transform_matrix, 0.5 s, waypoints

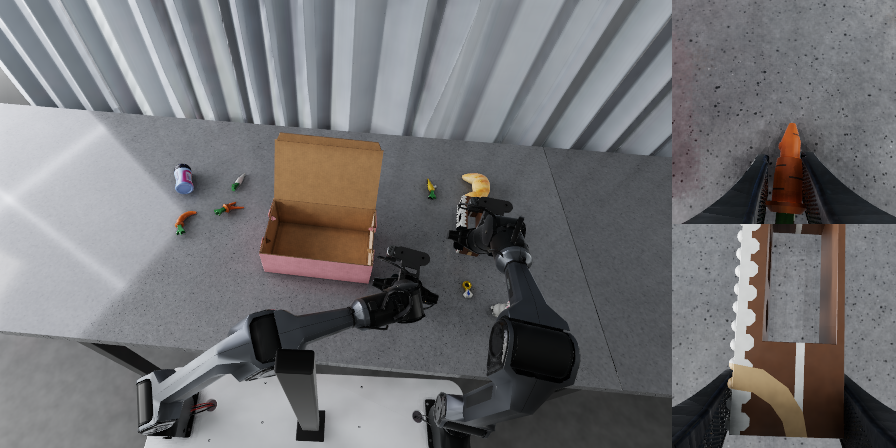R 381 -370 64, 44 -7 -90, -18 -98 -1, 54. L 282 -206 20, 55 -14 -82, -25 -97 0, 19. Camera -100 -31 834, 56 -1 -83, 3 -100 3
right matrix: 0.881 -0.178 0.438 0.381 -0.163 -0.984 -0.072 -0.370 0.444 -0.008 -0.896 0.064; gripper: 0.054
left matrix: 0.794 -0.253 0.552 0.282 -0.211 -0.967 -0.141 -0.206 0.570 -0.005 -0.822 0.020; gripper: 0.019

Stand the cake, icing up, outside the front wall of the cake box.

right matrix: 0.869 -0.175 0.464 0.385 -0.155 -0.984 -0.083 -0.371 0.471 0.000 -0.882 0.074; gripper: 0.012
left matrix: 0.790 -0.252 0.559 0.284 -0.215 -0.968 -0.132 -0.205 0.575 -0.016 -0.818 0.015; gripper: 0.034
